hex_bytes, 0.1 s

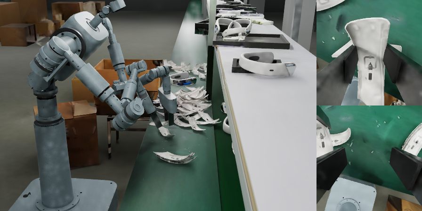R -4 720 1727, 43 90 7, 18 -1 -98, 72. L 61 773 1871, 8 98 16, 39 12 -91, 41. Camera 865, 0 34 94, 100 0 0

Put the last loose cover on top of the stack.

7E46EF78A83C84373E2F67F18417F67F47D67E3A88
